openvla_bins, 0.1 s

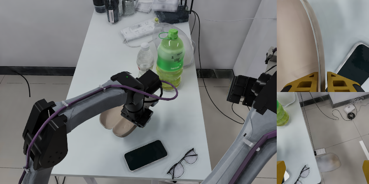R 294 9 549, 26 -5 96, 94 26 -24, 93. L 4 108 823, 13 51 85, 81 44 -39, 6. Camera 806, -3 -63 -78

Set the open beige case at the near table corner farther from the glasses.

128 128 128 128 128 128 255 119 133 125 128 127 126 0
